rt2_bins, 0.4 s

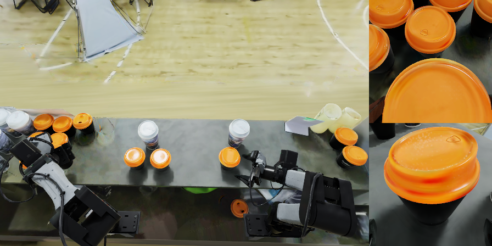R 218 -210 51, 40 84 -37, 90 -44 -2, 97. L 211 532 150, 58 37 -73, 53 -85 0, 89. Camera -134 10 890, 56 3 -83, 2 -100 -2

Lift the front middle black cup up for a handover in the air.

0 128 128 128 128 128 128 0 130 84 142 128 128 83 28
